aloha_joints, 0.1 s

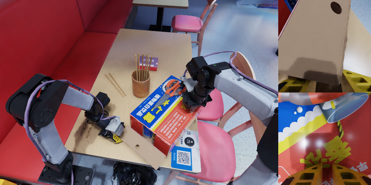R joints 26 98 83 -62 0 -1, 321 -150 151, 19 10 -98, 45 -89 0, 12. L joints -14 100 38 -30 50 97, 191 133 26, -20 -74 -64, -95 31 -6, 30. Camera -122 -4 725, 64 11 -76, 16 -99 0
[-0.238, 1.741, 0.662, -0.529, 0.879, 1.696, 0.32, 0.460, 1.713, 1.443, -1.090, -0.002, -0.010, 0.13]

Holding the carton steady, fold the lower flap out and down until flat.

[-0.220, 1.714, 0.605, -0.598, 0.861, 1.736, 0.29, 0.464, 1.742, 1.417, -1.059, -0.009, -0.007, 0.12]
